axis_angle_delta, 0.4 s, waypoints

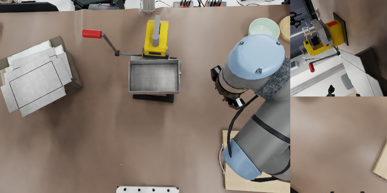R 469 -260 243, 5 -18 -98, -90 -44 4, 43. L 396 548 231, 61 -77 -18, 23 39 -89, 35. Camera 318 -35 833, 23 5 -97, 0 -100 -5

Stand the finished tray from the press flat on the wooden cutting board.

right position: 0.8 17.1 0.7; rotation: -0.04 -0.10 -0.99 18.4; gripper: 4.4
left position: -1.6 -7.2 -1.3; rotation: -0.51 0.65 0.57 30.8; gripper: 3.6
